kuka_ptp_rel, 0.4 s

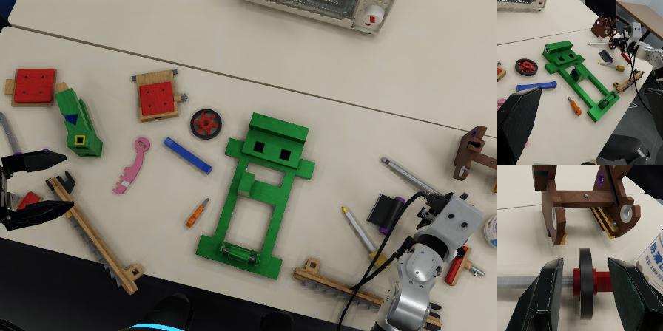R joints -22 -25 -17 -5 23 41 -18, 355 -341 51, 82 -45 -36, -43 -89 14, 33. L joints -2 75 53 -4 -60 72 -74, 223 226 217, 47 -85 -25, -71 -53 46, 82. Camera 143 -40 808, 25 6 -97, 23 -97 0

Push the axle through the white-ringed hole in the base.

R: PTP_REL {A1 -0.11, A2 0.12, A3 0.14, A4 0.18, A5 -0.15, A6 -0.15, A7 0.00}
R: GRIP(32.1)
